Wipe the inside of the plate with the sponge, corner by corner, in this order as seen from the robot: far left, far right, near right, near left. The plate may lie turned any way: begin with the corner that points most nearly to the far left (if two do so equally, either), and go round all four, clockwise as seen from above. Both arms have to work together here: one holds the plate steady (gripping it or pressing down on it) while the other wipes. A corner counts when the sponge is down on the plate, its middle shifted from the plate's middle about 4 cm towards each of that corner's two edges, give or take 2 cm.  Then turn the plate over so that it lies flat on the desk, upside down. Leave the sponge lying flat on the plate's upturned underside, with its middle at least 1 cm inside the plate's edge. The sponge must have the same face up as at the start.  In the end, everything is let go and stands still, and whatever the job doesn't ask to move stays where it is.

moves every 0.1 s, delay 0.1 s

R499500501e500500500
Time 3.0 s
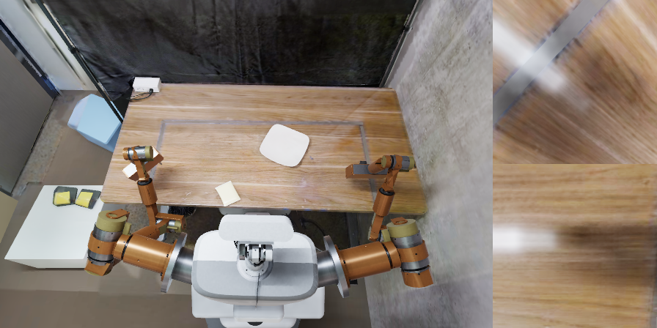C561 R628798396501596527600500498084e637797329 L396796404499596528575483563084e414797342

R498501500501501500500e501500499
R496501502501504500500e500501498
R494502504502505501500e499501499
R491501506503506501500e498501498
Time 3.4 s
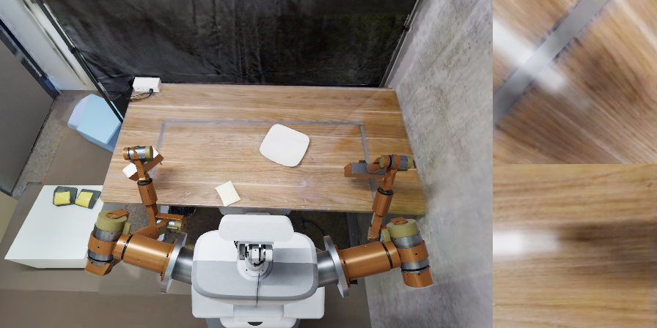C561 R626798398502596529600501492084e637797330 L396796404499596528575483563084e414797342

R489501507503508501500e497501499
R487502508504510502500e497502498
R484502509505511503500e497502498
R482501510505511503500e496502498
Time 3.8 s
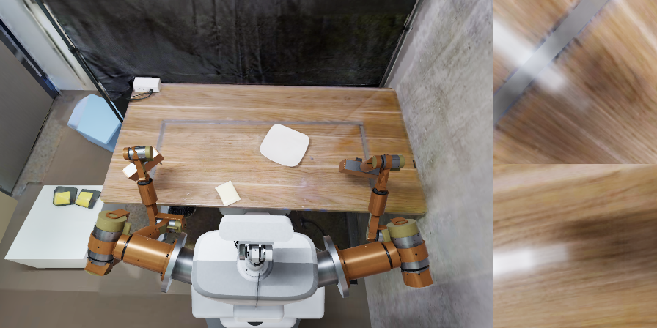C561 R620799402504594535597505476084e635798330 L396796404499596528575483563084e414797342

R480501511506512504500e495502499
R478501512507513505500e496502498
R477501511507513505500e495502498
R475500510507513506500e495502498
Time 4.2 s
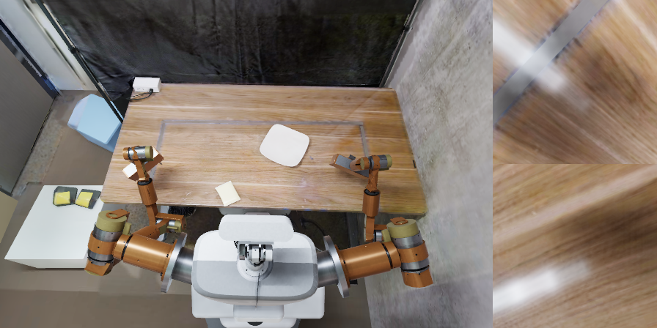C561 R611798408506590543589515457084e632798330 L396796404499596528575482563084e414797342

R473499510508513508500e495502498
R472499510508513509500e495502498
R470499508508512509500e495502498
R469498508508512509500e495502498
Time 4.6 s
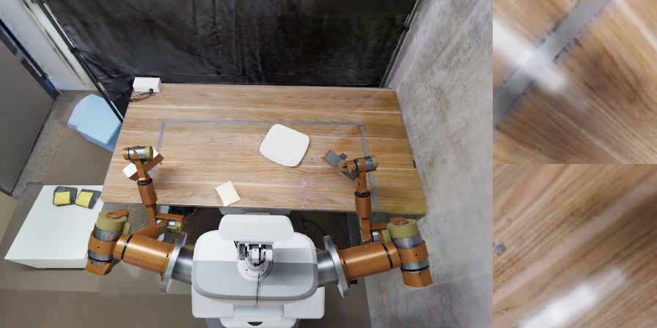C561 R599798414504584554574533442084e630799330 L396796404499596528575482563084e414797342

R469498507508511510500e495502499
R468498505508510512500e496502498
R469497503507510512500e496502498
R469497502506509512500e495501499
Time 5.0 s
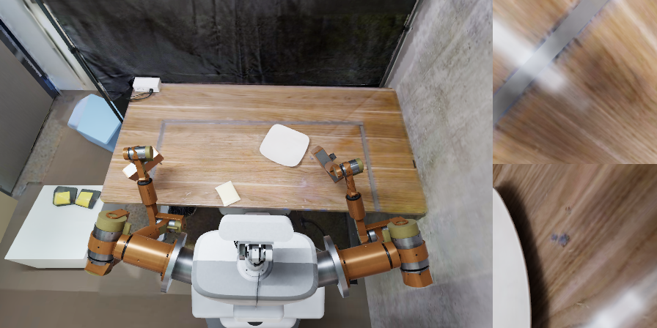C561 R585796417501577563555553435084e627800330 L396796404499596528575482563084e414797342

R469497501506508512500e496501499
R471497500506507511500e497501498
R473497499505506511500e497501498
R474498498504505511500e498501498
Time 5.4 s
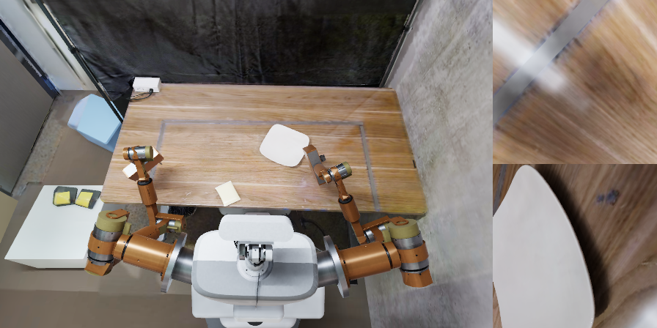C561 R573794419496570571535567435084e625800330 L396796404499596528575482563084e414797342

R477498497503504510500e498501498
R480498496503503509500e499501498
R483499496502502507500e499501498
R486500496501502505500e499501499
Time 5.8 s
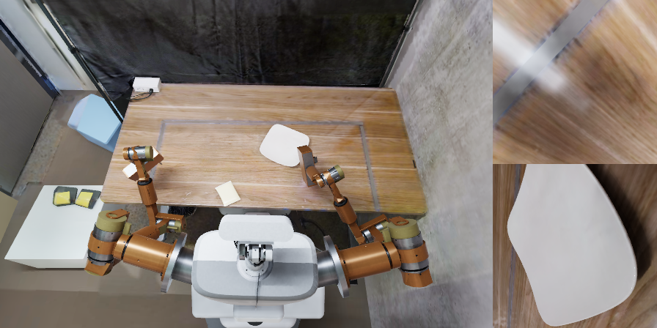C561 R564793418491566575521575437084e624800330 L396796404499596528575482563084e414797342

R490500497501501504500e500501499
R495501497501500503500e502501498
R498501497e502501498
R500502498
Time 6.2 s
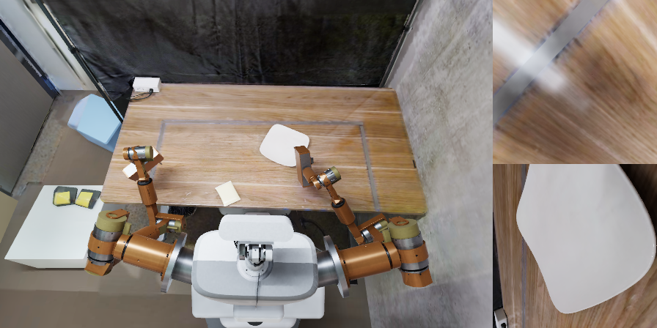C561 R560792418489564576516577438084e623800330 L396796404499596528575482563084e414797342

R500502498
R500502497
R500502498
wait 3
L503499502e500500501
L511496507501501499500e500498503
L522491512502503498500e500497506
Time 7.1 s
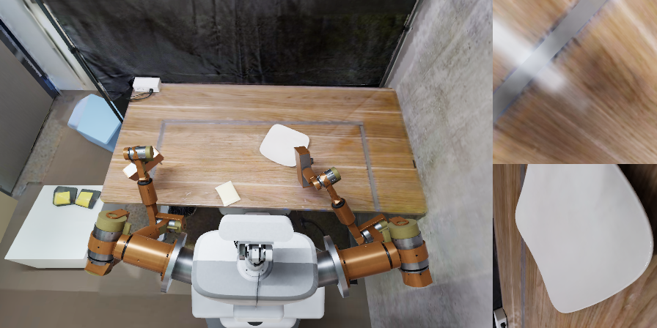C561 R560792418489564576517577438084e623800329 L398796405499596529575482563084e414797343

L534487517503505498500e499495509
L544485519504506497500e500494511
L552484517503506497500e500492513
L560484513502507497500e500490516
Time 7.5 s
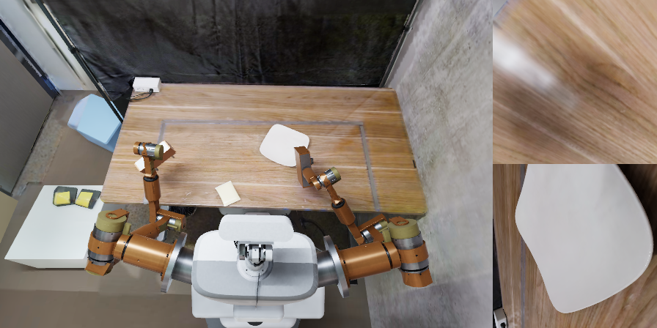C561 R560792418489564576517577438084e623800329 L417790412506594533579475556084e414794347

L565486508501508497500e501489517
L567489501499508497500e501488518
L567493493497507498500e501487519
L564497485495506500500e502486519
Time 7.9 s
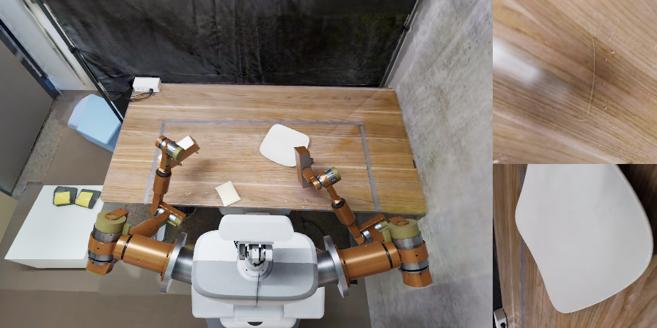C561 R560792418489564576517577438084e623800329 L446785412514594530583472548084e415789355

L559502479494506502500e502485519
L552507474494505503500e502486517
L544511470493504505500e503487516
L535514468493502506500e504486515
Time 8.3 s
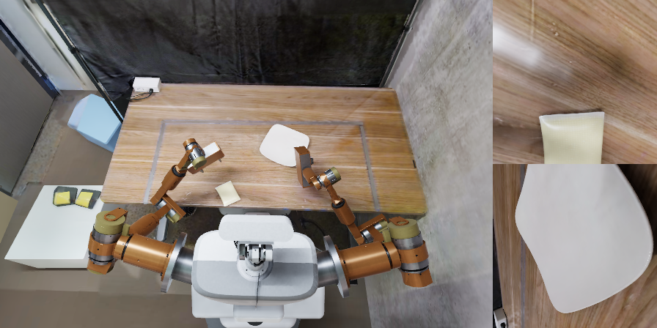C561 R560792418489564576517577438084e623800329 L469788400511597520587481545084e416784362

L527515469493501507500e503488513
L519516471493501508500e503489512
L512514475495500507500e502490510
L507512479496499506500e502493507
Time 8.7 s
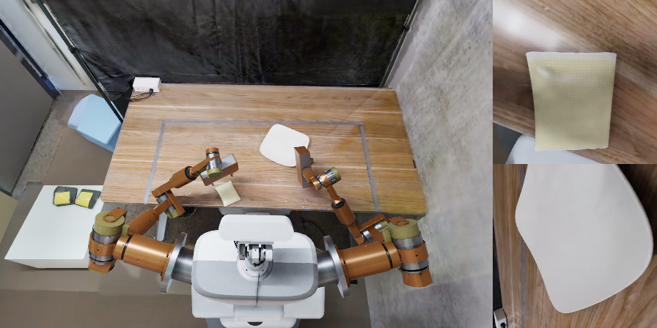C561 R560792418489564576517577438084e623800329 L478795387500599510589495546084e417779367

L504509485497499505500e502495505
L502505492499499503500e501497503
L501502497e500499501
hold
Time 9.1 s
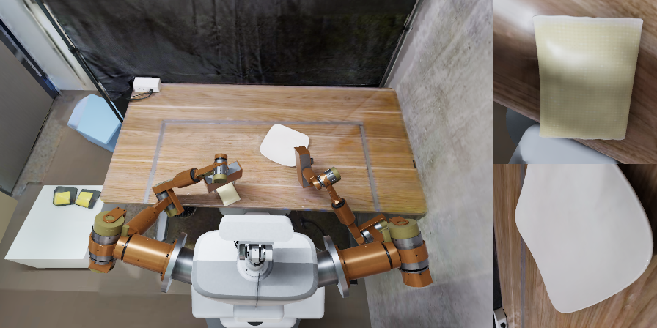C561 R560792418489564576517577438084e623800329 L479797383495600508588501547084e418777369

hold
hold
hold
R500504496500499500460 L501503499
R501509493499498501460 L503505498
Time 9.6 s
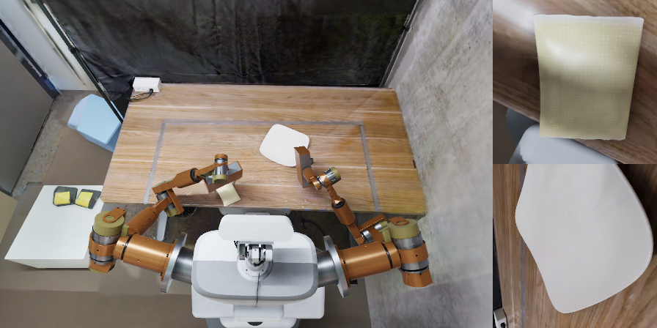C561 R560793418489564576517577438063e624801328 L479797383495600508588500547084e417777369

R501510493499498501467 L503505498
R501507495500499501482 L502504498500501500500e495497504
R501507496500499501494 L502504498e494495505
R500508496500498501500 L501504499
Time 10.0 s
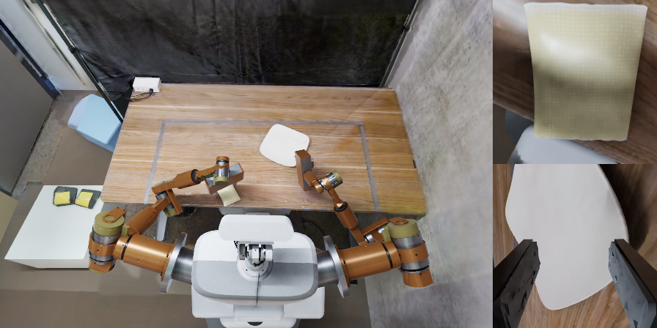C561 R561796415486564576517577438032e627802325 L480800382495600508588501547084e417777369

R500507496500498501500 L502504499
R500506497 L502504499
R500504498499499500500 L501503499
R500504498499498501500 L501503499e495496504
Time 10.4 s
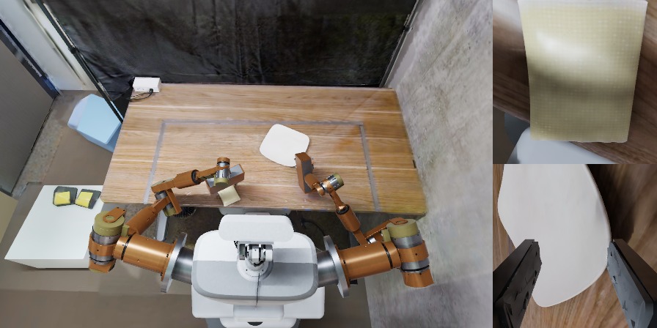C561 R560799414484564575518577438032e630802322 L481801382495600508589500546084e416777369

R500505498 L501503499e495495505
R500505498500499501500e502502491 L501503500500501500500
R500504499 L501503499
R500505499500499501500 L501502499
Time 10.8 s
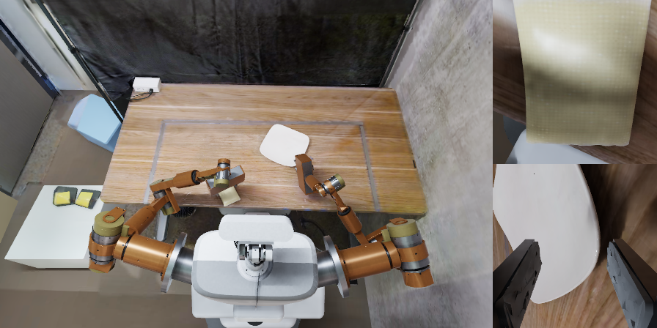C561 R561801413481564575518577439032e631802320 L482802381496600508589500546084e415776370

R500503499 L500502500
R500503499499499500500 L500502500
R499503500 L501502499
R499502500500499501500 L501502499e497496504
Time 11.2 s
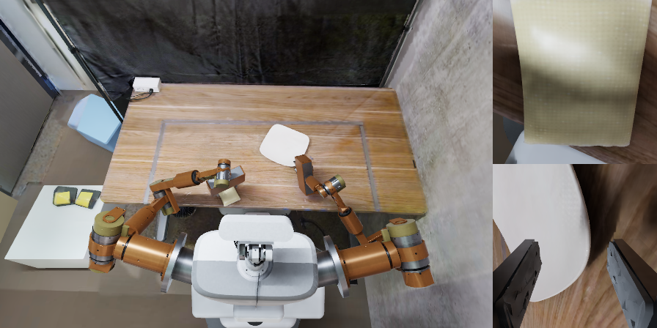C561 R560802413480564574519576438032e632803318 L482803381496600508589500546084e414776370

R500502500 L500502500e496495505
R500503500500499500500 L500502501
R500503500500498500500 L501502500
R500502500 L500502499500501500500
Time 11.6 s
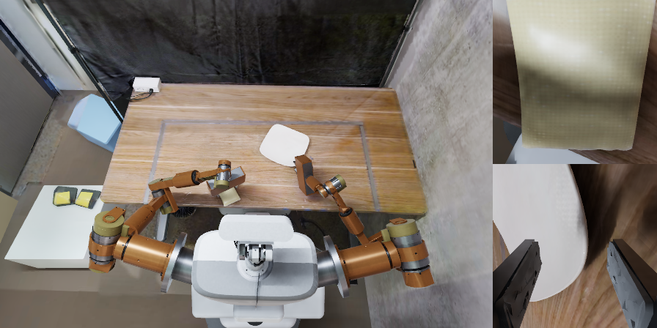C561 R560803413478564573520577439032e633803318 L482804381495600508589500546084e414775371

R500502500e497502494
R499502501e495502493 L500502500
R499502500 L501502500
R499502501 L501502500
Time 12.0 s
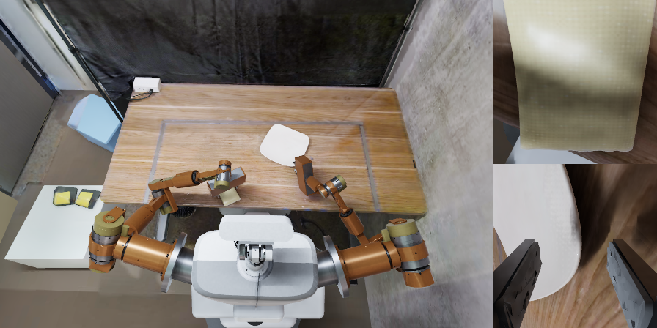C561 R560804413477564573520577439032e633803317 L482805381496600508589500546084e413775371

R500502501 L500502500
R500502501 L500502500e497497503
Le497496504
hold
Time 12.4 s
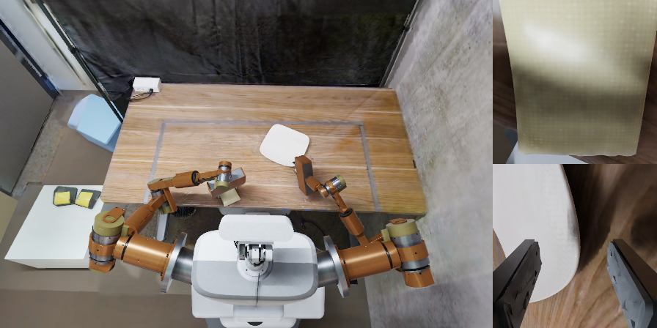C561 R560805413477564573520577439032e633803316 L482806381495600508589500545084e413775371

hold
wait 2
R499502503 L500504500
R498505505 L500508500
R498506507500500501495 L500509500
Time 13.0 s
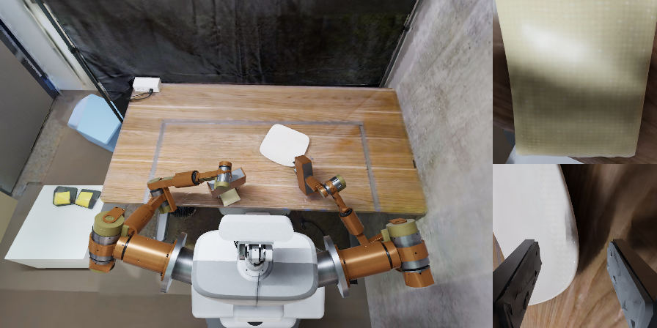C561 R560806414477564573520576439032e633803316 L482807381496600508589500545084e412775371

R498506507500500501495 L500510499
R498506506500500500491 L500508500
R498506506500500500491 L499507500
R498504505500500500492 L499505500
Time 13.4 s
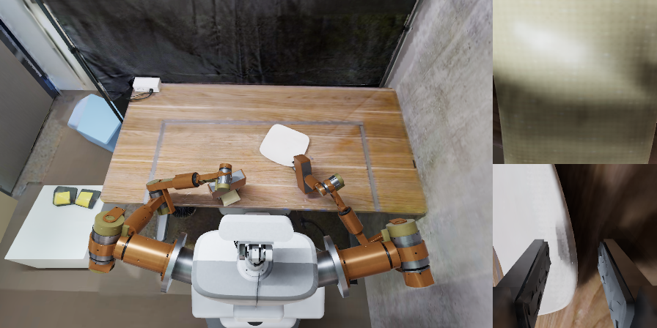C561 R559809417477564573519577439020e633803317 L482811381496600508589500546084e411776370

R499502503500500500494 L500504500
R499501501500500500492 L500502500500500500495
R500500500500500500493 L500500500500500500495
L500500500500500500491
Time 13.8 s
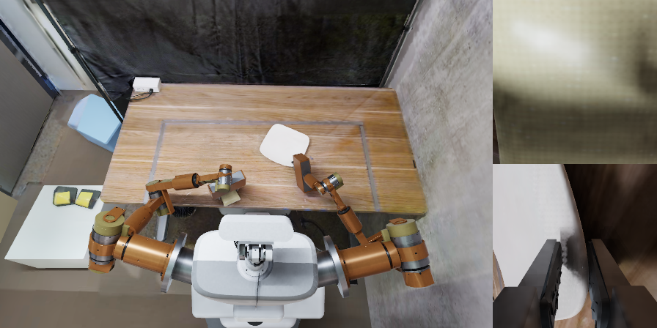C561 R558808419477563574519577440010e633803317 L482811381496600508589500546080e410777370

L500500500500500500491
L500500500500500500491
L500500500500500500491
L500500500500500500491
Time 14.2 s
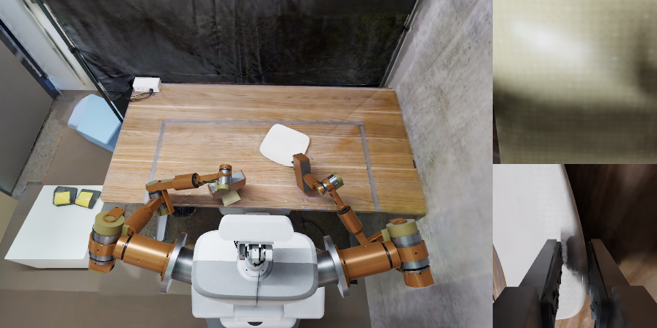C561 R558808419477563574519577440010e632803318 L482811381496600508589500546071e410777370

L500500500500500500495
L500500500500500500495
R500501500500500500495 L500500500500500500495
R500501500500500500495 L500500500500500500506
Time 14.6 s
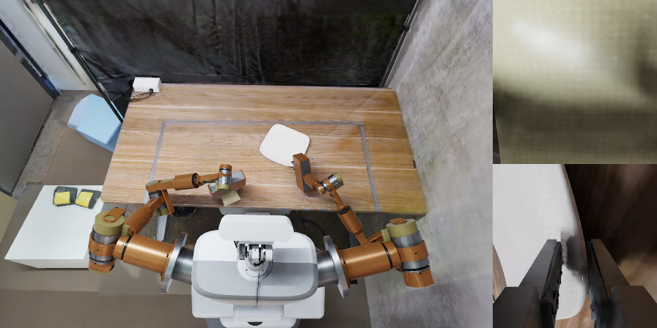C561 R558808419477563574519578440010e632803318 L482812381496600508589500546071e410777370

R500500500500500500495
R500500500499500500506
hold
R498500498 L500495500
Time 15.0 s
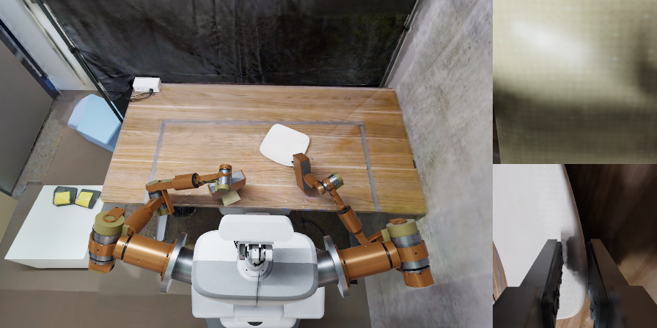C561 R558808419477563574519577440010e632803318 L482812381496600508589500546071e411776370

R496501496 L500489500
R494501494 L500487500
R492500492 L501487501
R491500491e489503492 L502488502
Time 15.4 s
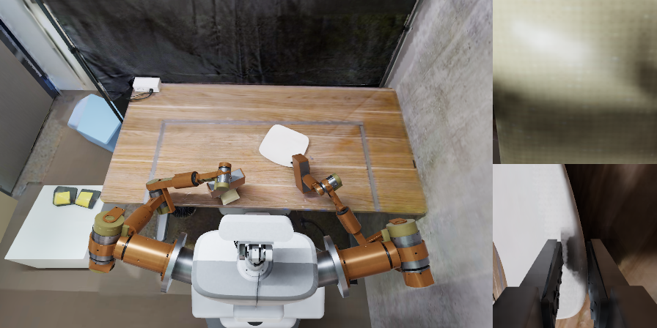C561 R557808417477563574519577440010e630803316 L481807381495600508589501546071e412775371

R491500491e489503491 L503488503500501500500
R491500491 L504489505
R491500491 L505490507501501500500
R491500491 L505493509e503489510
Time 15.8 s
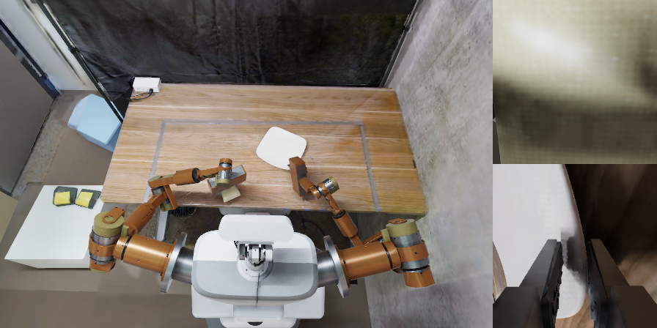C561 R553808413477563574519577439010e627804314 L483802383495600509589500545071e414772374

R491500491 L506495510501501500500e502488510
R491500491 L508496510
R491500491 L507498510501501501500
R491500491 L507499510
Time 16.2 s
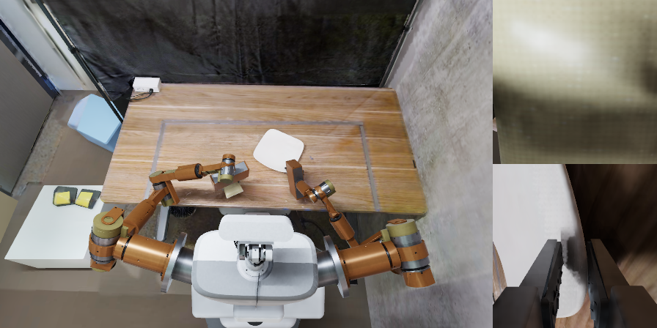C561 R549808410477563574519577439010e624805312 L486801387495599510590500544071e416768377

R491500491 L507500511500501500500
R491500491 L507500510
R491500491 L507499510501501500500
R491500491 L507499511
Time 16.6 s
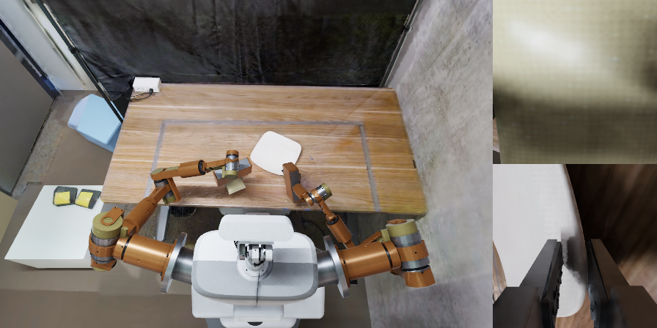C561 R545808406477563574519577439010e621806310 L489801392495599510590500543071e418766379

R491500491 L507500511501501500500e502489508
R491500492 L507500510e502488508
R491500492 L507499511501501500500
R491500491 L507500511
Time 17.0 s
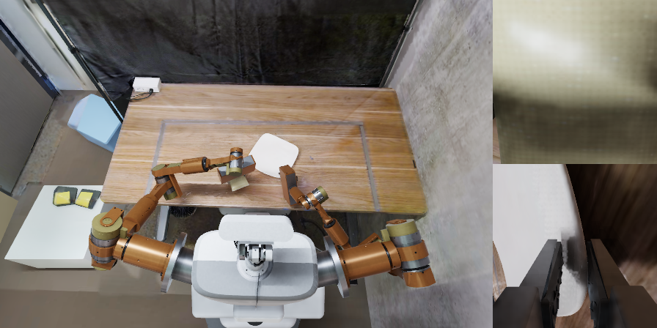C561 R542808403477563574519577439010e618806308 L493801396495599511591500541071e420762381

R491500491 L507500510500502501500
R491500491 L507500510
R491500491 L507499511501501500500
R491500491 L507499511
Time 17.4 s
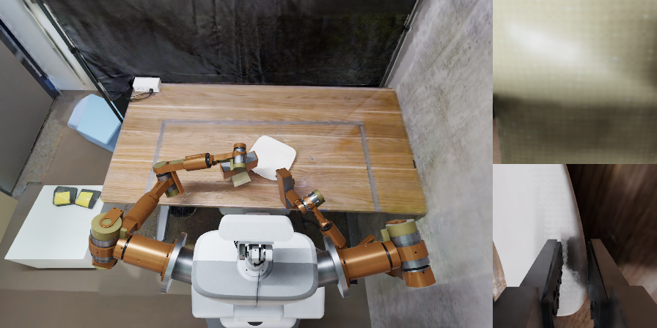C561 R538808399477563574519577439010e615806306 L495801401495599512592500539071e422759383

R491500491 L508500510
R491500491e499500505 L507500510501501500500e503488507
R491500491e501500507 L507499511e503487507
R491500492 L508499511501501500500
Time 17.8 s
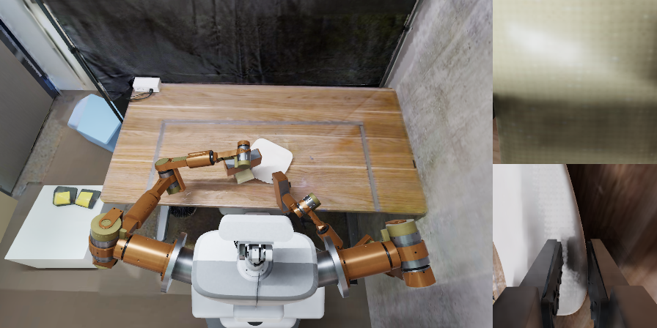C561 R534808395477564574518577439010e612807305 L499801405495599513593500538071e424756385

R492500492 L507500510
R491500491 L507500510500501501500
R491500491 L507499510501502501500
R491500491e499499507 L507499510
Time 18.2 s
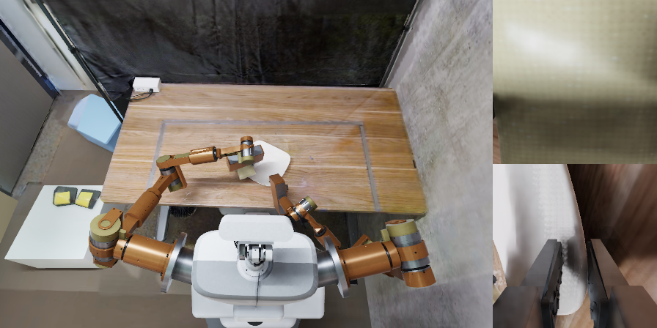C561 R530808392477563574519577439010e611807305 L502801410494599514593500537071e426753386

R491500491e500499510 L508500510
R491499492 L508500511e504487506
R492500492 L507499511501501500500e503486506
R495500495 L506499511
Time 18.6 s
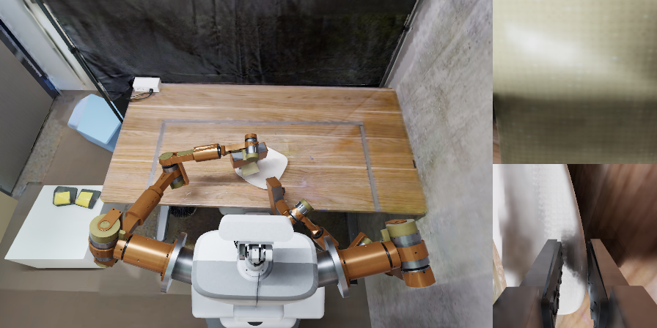C561 R527808388477563574518577439010e610806307 L506801414495599515594500535071e429749387

R498500499e503499510 L507500510500501500500
Re505499513 L508499510500502500500
L507499511
L507500510501501500500
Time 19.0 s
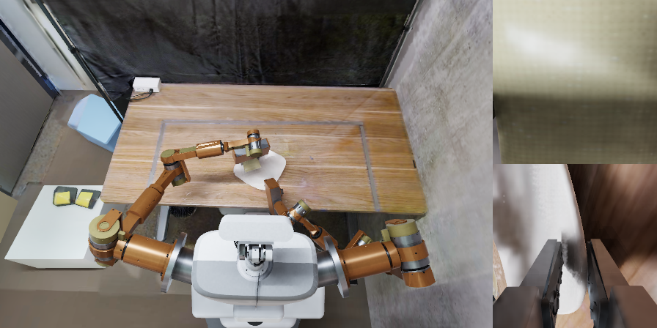C561 R526808388477564574519577439010e610806309 L508801419495599516594500534071e432746388

L507500510
Re504499511 L507500510501501501500e507486504
Re505499512 L507500510e506485505
L504499507
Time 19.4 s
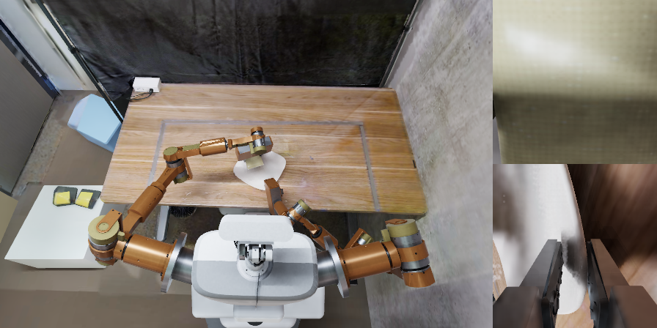C561 R526808388477564573519577439010e611806310 L511801423494598517595500533071e435743389

L504501505
L505503506501501500500
L505503506
Re505498511 L503503505
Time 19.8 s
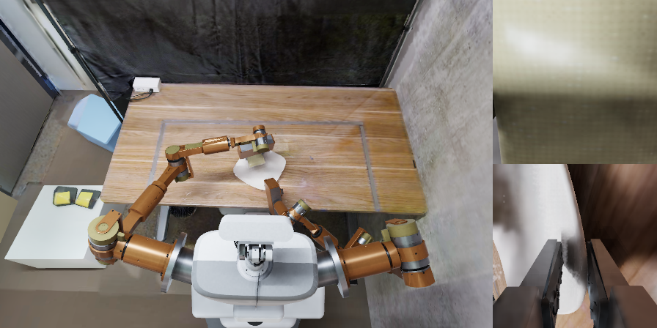C561 R526808388477564573519577439010e611806312 L513802425494598518595500532071e437740389

Re505498511 L503504504e501493502
L503505504e501492503
L502503504500501500500
L501503502
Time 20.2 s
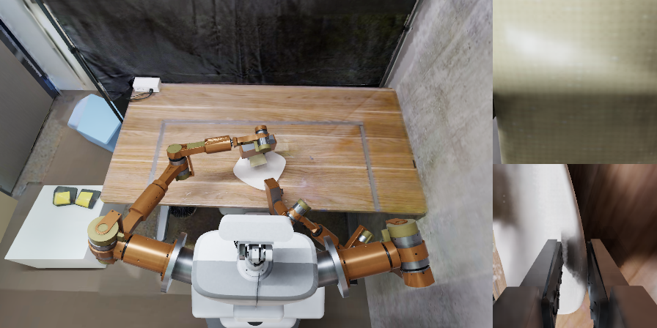C561 R526808388477564573519577439010e612806314 L515804427494598518595500531071e438739389

L501504501
L501504501
Re504498509 L501504501
Re504498510 L500503501e499494502
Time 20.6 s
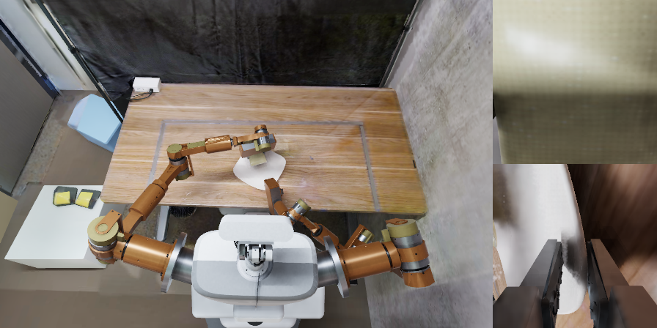C561 R526808388477564573519577439010e612805314 L514805428494598518595500531071e439738389

L500503501e499492503
L500502502
L501502501
L500502500
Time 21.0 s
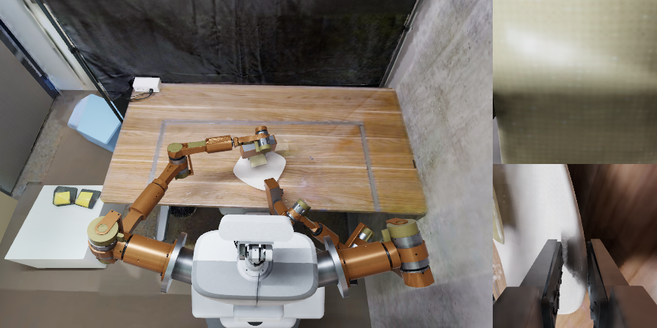C561 R526808388477564573519577439010e613805316 L515806428494598518595500530071e439737389

L500502500
L501502500
L500503500
Re503499507 L500503500e499494502
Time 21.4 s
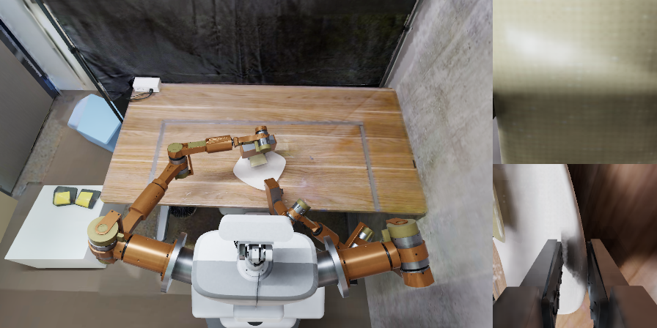C561 R526808388477564573519577439010e613805317 L515807428495598518595500531071e439737389

Re503498508 L500502500e499493503
L500502500
L500502500
L500502500
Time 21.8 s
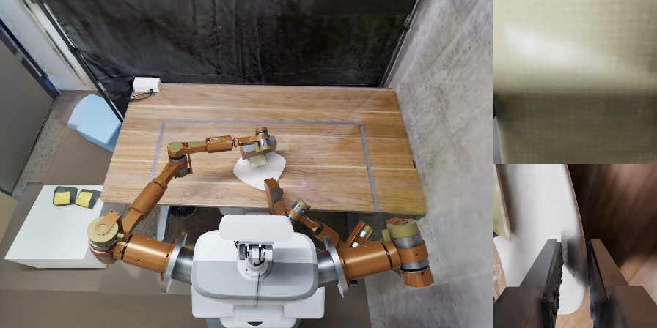C561 R526808388477564573519577439010e613805318 L515808428494598518595500530071e439736390

hold
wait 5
L499500499
hold
L499501499
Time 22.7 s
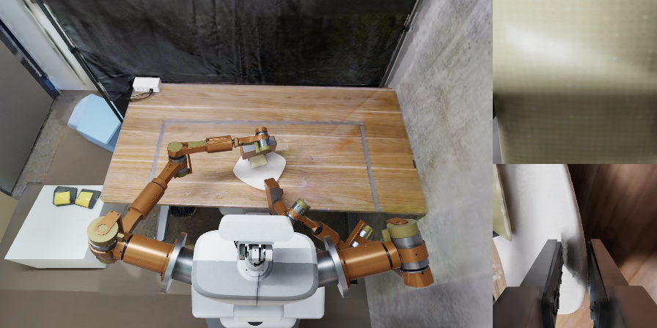C561 R526808388477564573519577439010e614805318 L515808428495598518595500530071e439736390

L502501498
L505501496499500499500
L509501494498500497500e501495501
L511501494497500496500e501494501
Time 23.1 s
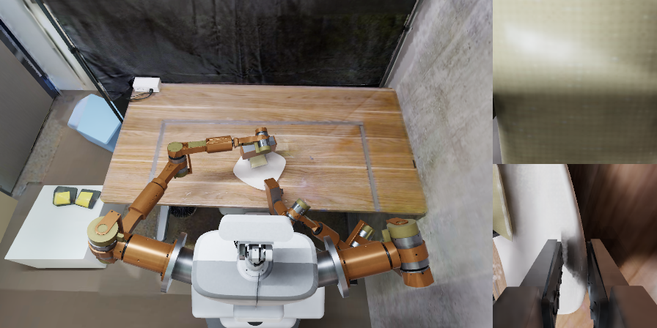C561 R526808388477564573519577439010e614805318 L516809427496598517595498532071e439736390

L512500493497501496500
L513500492497501496500
L508500495498500498500
L508500495497500498500
